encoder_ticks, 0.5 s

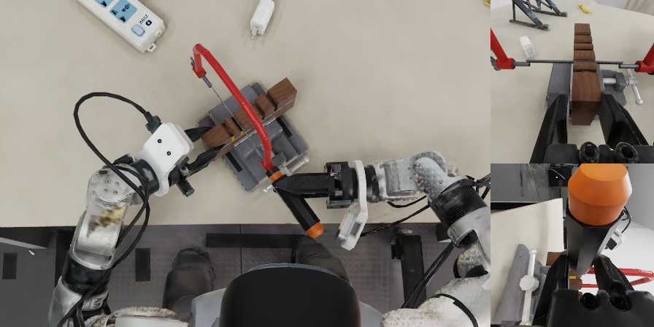R joints -44 -49 55 15 -63 -61 -42, 213 -7 95, -10 99 0, 1 1 100, 25. L joints -3 36 6 -34 -25 47 -42, 273 94 93, 58 -72 -39, -78 -63 1, 26. Camera 59 37 934, 21 1 -98, 6 -100 0
1548,1486,2673,2214,1336,1354,1573,25,2019,2463,2121,1659,1762,2581,1568,26

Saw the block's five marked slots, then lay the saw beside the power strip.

1583,1461,2669,2180,1311,1370,1560,0,2019,2463,2121,1659,1762,2581,1568,0
